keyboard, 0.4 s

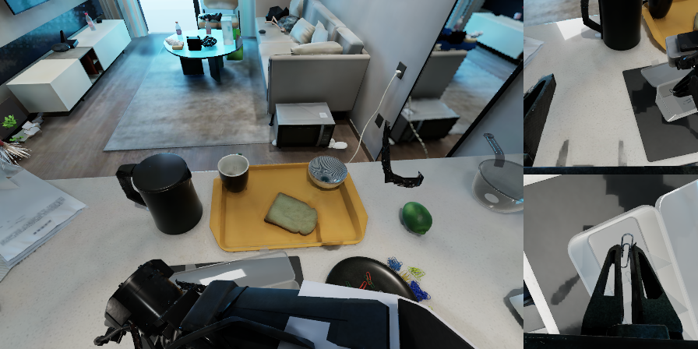R -151 481 75, -41 89 17, 24 -7 97, 7. L -285 288 -23, 7 26 96, 99 8 -9, 101. Camera 573, 0 74 68, 100 0 0

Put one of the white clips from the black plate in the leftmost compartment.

R> a1 f21 s1 x7
